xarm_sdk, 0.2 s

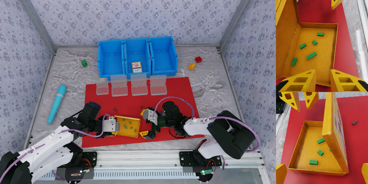R 161 -24 64, 8 90 -43, 100 -8 2, 94. L 129 112 77, 10 -70 -70, -99 0 -15, 18. Camera -169 -5 950, 50 0 -86, -1 -100 -1
right.set_servo_cartesian([160.9, -23.6, 63.8, 177.7, -64.4, 87.8])
right.set_gripper_position(850)
left.set_servo_cartesian([128.7, 111.5, 76.7, -168.3, -44.1, -98.3])
left.set_gripper_position(162)

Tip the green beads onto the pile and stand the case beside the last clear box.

right.set_servo_cartesian([164.8, -15.2, 91.0, 167.2, -65.1, 98.8])
right.set_gripper_position(849)
left.set_servo_cartesian([117.0, 110.4, 76.6, -172.9, -48.3, -100.7])
left.set_gripper_position(175)
